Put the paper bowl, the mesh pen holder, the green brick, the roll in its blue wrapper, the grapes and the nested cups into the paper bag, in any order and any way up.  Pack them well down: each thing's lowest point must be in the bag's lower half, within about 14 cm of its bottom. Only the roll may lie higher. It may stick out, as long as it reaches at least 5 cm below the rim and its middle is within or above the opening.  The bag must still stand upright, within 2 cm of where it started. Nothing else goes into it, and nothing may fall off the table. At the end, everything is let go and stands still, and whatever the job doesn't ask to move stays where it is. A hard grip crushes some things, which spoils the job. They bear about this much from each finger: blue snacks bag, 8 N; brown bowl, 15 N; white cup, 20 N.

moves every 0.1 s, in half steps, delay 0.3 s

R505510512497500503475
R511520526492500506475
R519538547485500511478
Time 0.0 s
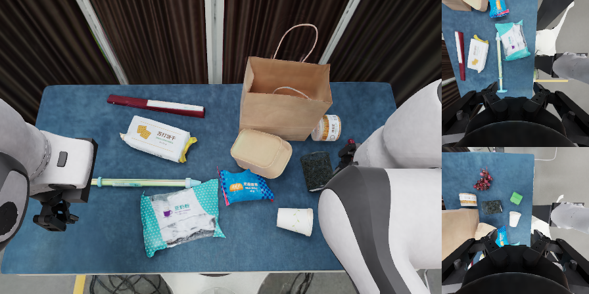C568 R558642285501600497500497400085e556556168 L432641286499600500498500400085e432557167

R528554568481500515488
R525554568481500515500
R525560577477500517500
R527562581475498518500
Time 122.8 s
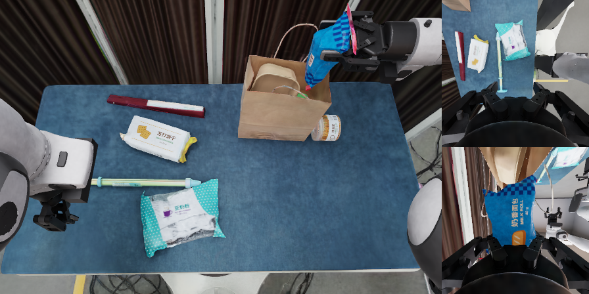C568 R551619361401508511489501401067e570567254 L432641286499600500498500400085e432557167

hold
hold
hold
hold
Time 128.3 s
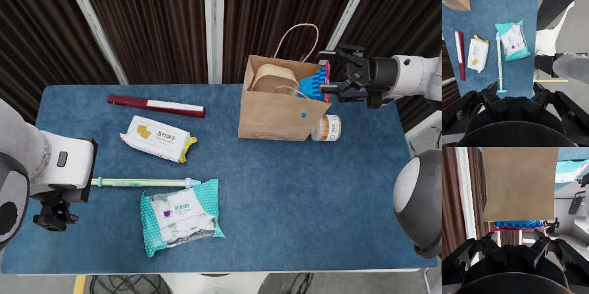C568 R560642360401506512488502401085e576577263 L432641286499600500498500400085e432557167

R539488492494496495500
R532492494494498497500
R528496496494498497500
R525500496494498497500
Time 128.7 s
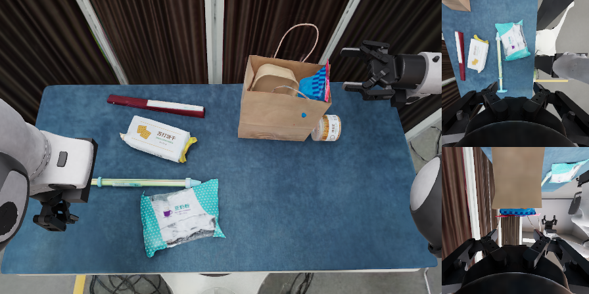C568 R570638358401507512488503401085e579578262 L432641286499600500498500400085e432557167

R522500496493498496500
R521500498493496496500
R521498498494496495500
R521498498496498496500
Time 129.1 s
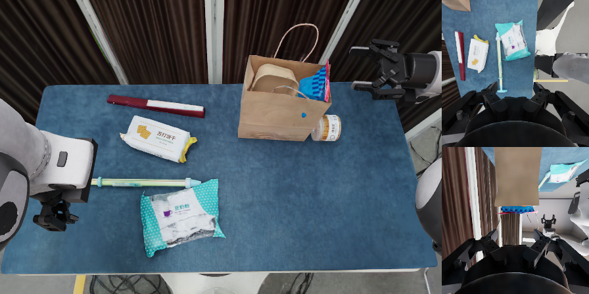C568 R573637358401506513488502401085e581578262 L432641286499600500498500400085e432557167

R515500498496498496500
R510500495494498497500
R506502497493498496500
R503502497493498496500
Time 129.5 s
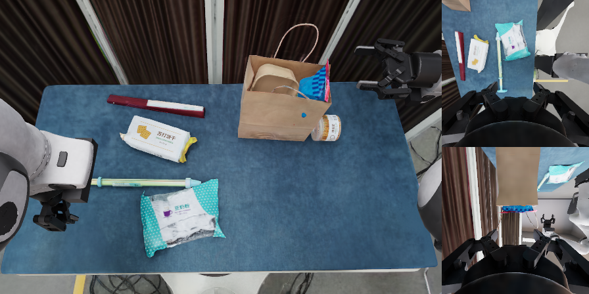C568 R576637358401506512488503401085e582579262 L432641286499600500498500400085e432557167

R501502499493498496500
R501502499496498496500
hold
hold
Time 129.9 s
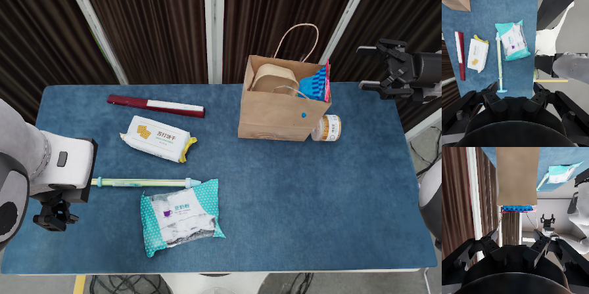C568 R577637358401506512488502401085e583579262 L432641286499600500498500400085e432557167

hold
R497502500
R497502500
hold
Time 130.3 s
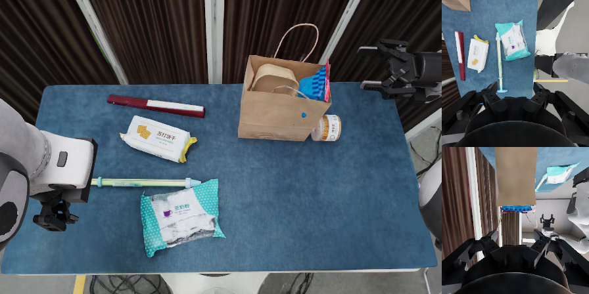C568 R577636358401508511489501401085e583580262 L432641286499600500498500400085e432557167

hold
hold
hold
hold
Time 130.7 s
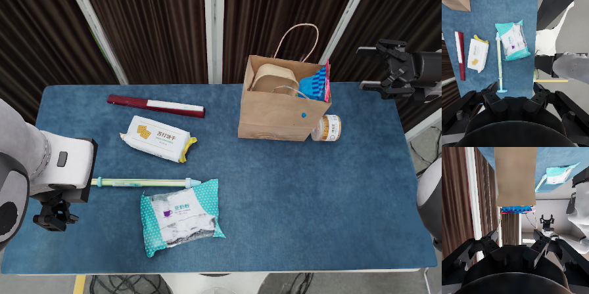C568 R577637358401508511489500401085e582580262 L432641286499600500498500400085e432557167

hold
hold
hold
hold
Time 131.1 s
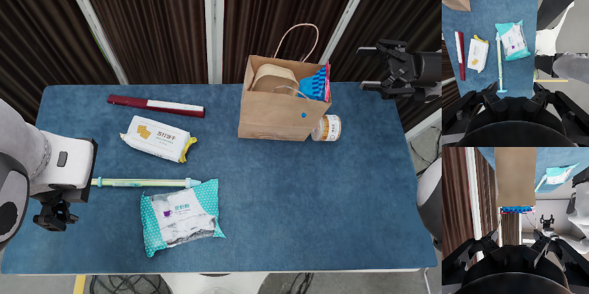C568 R577637358401508511489500401085e582580262 L432641286499600500498500400085e432557167

hold
hold
hold
hold
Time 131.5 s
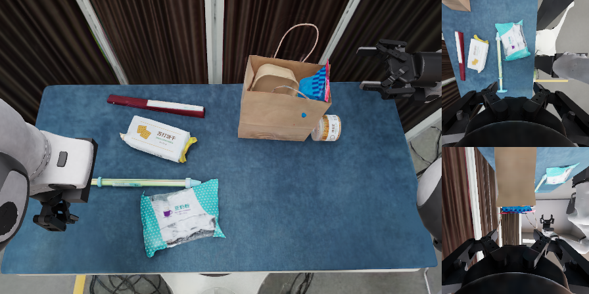C568 R577637358401508511489500401085e582580262 L432641286499600500498500400085e432557167

hold
hold
hold
hold
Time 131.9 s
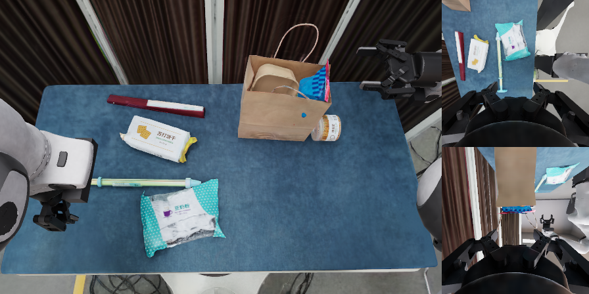C568 R577637358401508511489500401085e582580262 L432641286499600500498500400085e432557167

done
